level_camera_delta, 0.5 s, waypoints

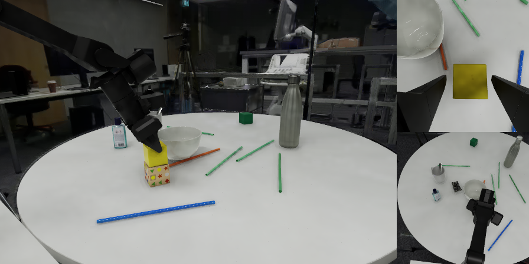R -119 207 604, 41 89 20, 43 0 -90, 70. Camera 313, -1 28 96, 100 3 0

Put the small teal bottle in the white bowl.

R501454500500500500499
